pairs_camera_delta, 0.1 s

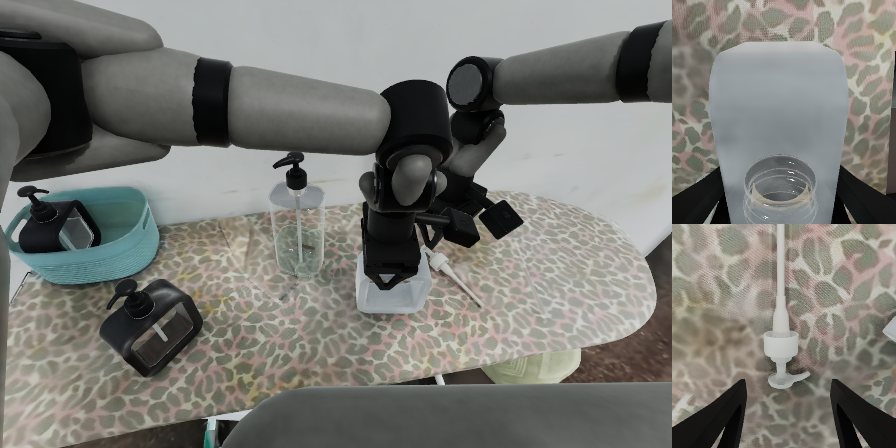R 181 20 569, 5 78 63, -82 39 -42, 54. L 70 67 488, 2 69 72, -1 72 -69, 50. Base. Camera 509, 0 -70 -72

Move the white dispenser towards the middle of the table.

R: position x=-1 y=-2 z=+0 rotation rx=+0.2 ry=-0.1 rz=+0.2 grip=+1 | L: position x=+1 y=+10 z=+1 rotation rx=-0.6 ry=-2.5 rz=-3.2 grip=-11 | base forward=+0 left=+0 turn_left=+0.0
